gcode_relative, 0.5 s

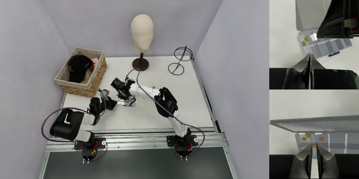R 317 92 44, 43 8 -90, -29 -93 -22, 9. L 283 145 40, 72 -61 -32, -50 -78 38, 0. Camera -170 16 945, 53 -1 -85, -3 -100 0

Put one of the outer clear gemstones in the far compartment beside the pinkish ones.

T1 G91 G1 X-2.6 Y-12.4 Z33.8 A-0.1 B1.3 C-0.8 S24.6
